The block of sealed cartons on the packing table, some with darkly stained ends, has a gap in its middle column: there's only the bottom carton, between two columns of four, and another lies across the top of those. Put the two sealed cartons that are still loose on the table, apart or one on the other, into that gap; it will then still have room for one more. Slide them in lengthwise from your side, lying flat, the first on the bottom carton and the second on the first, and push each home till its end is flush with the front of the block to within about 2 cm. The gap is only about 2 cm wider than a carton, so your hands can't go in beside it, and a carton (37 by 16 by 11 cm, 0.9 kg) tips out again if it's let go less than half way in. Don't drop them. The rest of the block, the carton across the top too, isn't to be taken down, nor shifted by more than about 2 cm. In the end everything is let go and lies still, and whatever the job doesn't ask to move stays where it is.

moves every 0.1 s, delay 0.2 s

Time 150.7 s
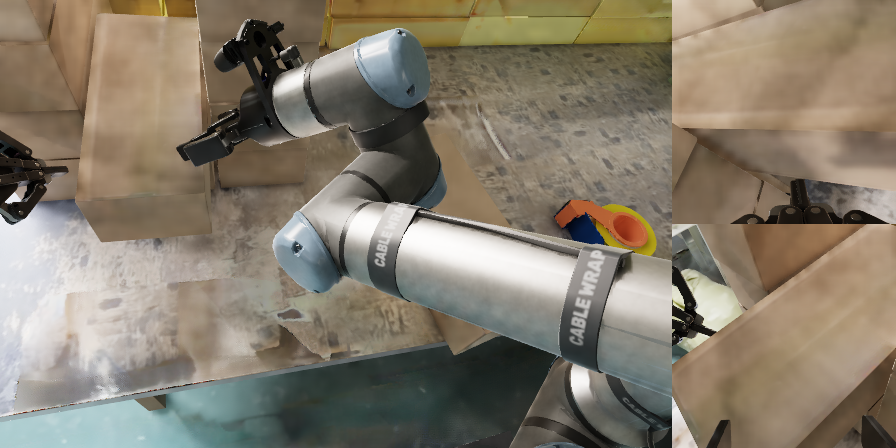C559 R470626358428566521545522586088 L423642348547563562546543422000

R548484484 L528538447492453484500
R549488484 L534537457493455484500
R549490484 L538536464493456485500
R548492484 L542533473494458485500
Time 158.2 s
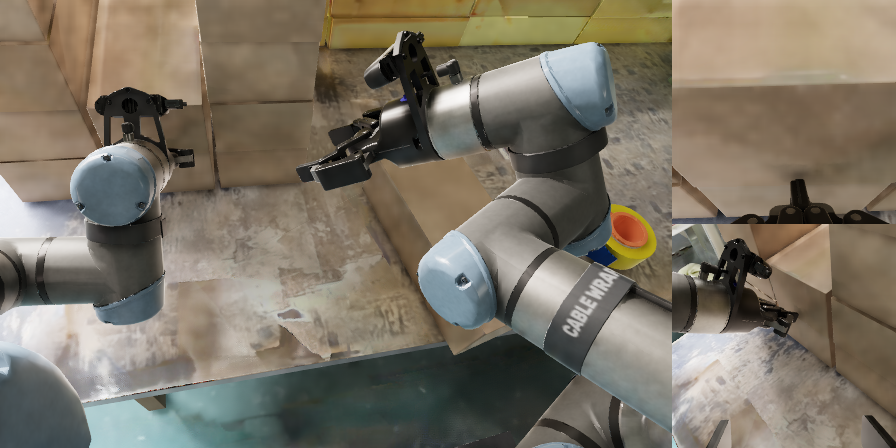C559 R508616345428567521546522586088 L448656372488570570598500517000

R570522494496495498500 L566494449500526502500
R583525493495495498500 L580492446500530502500
R591526492494495497500 L591490448500532502500
R594526491494494497500 L599489450500533503500
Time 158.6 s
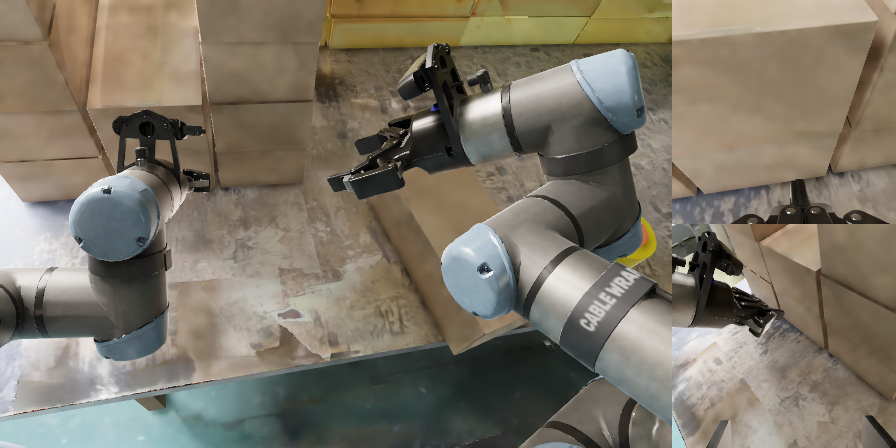C559 R519620345429568517543523587088 L458655363497571571600501503000

R595525490494494497500 L604489453499533503500
R594523491495494498500 L607489456499533503500
R592523491495494498500 L608490459500533503500
R591524491495495498500 L610491461500533503500
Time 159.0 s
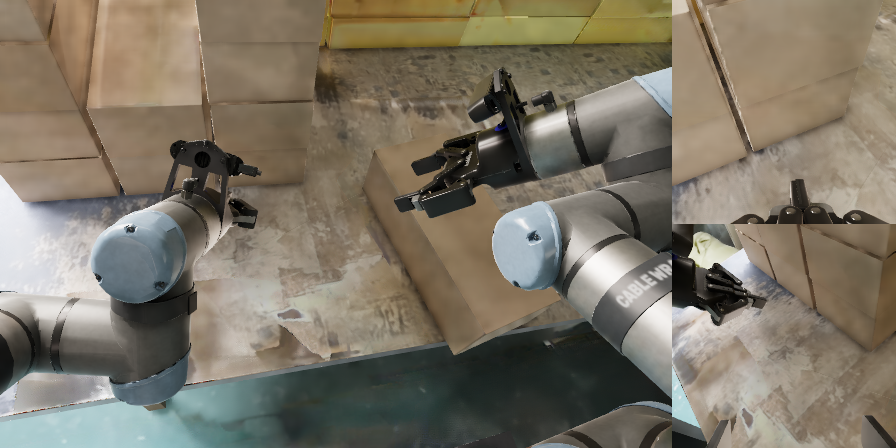C559 R542626343431571510540526588088 L481652351514571569597504476000

R589526491495495498500 L610492464500533502500
R588527492495495498500 L611494465500533502500
R587531492494494498500 L611498466500534503500
R587535492494494497500 L611502466500535503500
